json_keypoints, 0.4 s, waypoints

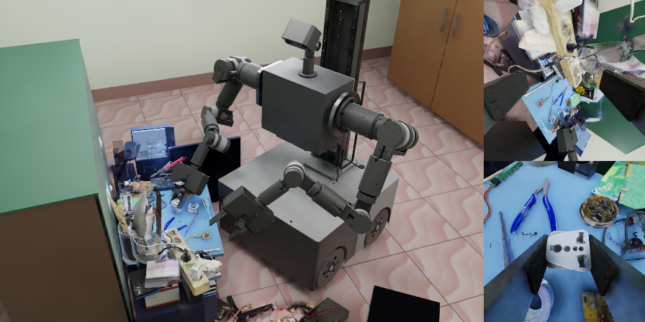R 480 -307 44, 67 5 -74, 7 -100 0, 36. L 585 88 224, 55 -50 -67, 49 -45 74, 86. Base. Camera 1393 988 1324, -58 -58 -56, -71 71 0
{"right": {"points": [400.4, -312.8, 133.4, 478.5, -278.7, 44.3, 482.5, -334.9, 44.1]}, "left": {"points": [519.2, 147.8, 304.3, 611.3, 63.9, 263.4, 559.3, 111.7, 184.8]}, "base": [0.0, 0.0, 0.000]}

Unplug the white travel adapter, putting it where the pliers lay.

{"right": {"points": [400.6, -312.8, 130.5, 477.9, -268.8, 41.5, 483.5, -344.4, 41.2]}, "left": {"points": [519.2, 147.9, 304.3, 611.3, 63.8, 263.5, 559.3, 111.8, 184.7]}}
